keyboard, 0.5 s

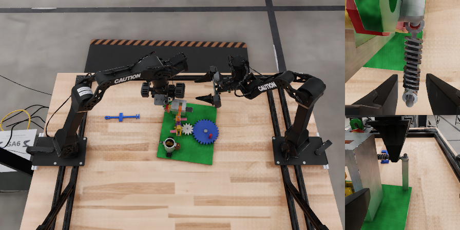R 106 928 550, -97 25 -3, -3 1 100, 79. L -33 949 522, 15 99 2, -98 15 11, 22. Camera 1042, 0 91 42, 100 1 0

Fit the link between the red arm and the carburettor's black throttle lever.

L> a26 r31 w3 k5 q18 j2 z23
